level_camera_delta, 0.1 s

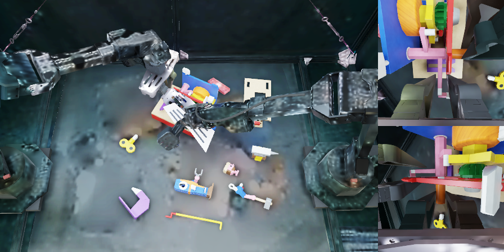R -37 853 492, -44 74 51, 67 65 -36, 15. L -62 850 550, 9 100 -2, -46 2 -89, 15. Camera 961, 1 89 45, 100 -1 0

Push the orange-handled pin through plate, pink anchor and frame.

R502500504502501500485 L500500500500500500499
